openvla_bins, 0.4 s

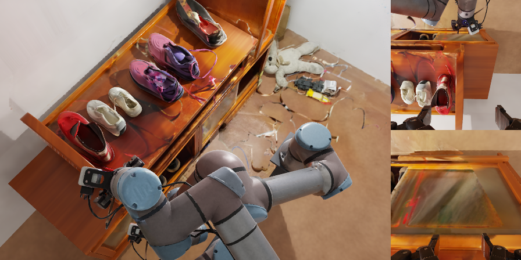R -241 386 1415, -53 -7 84, -61 72 -32, 60. L -216 134 895, -38 8 92, -61 72 -32, 88. Camera 1871, 0 -41 -91

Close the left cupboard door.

done
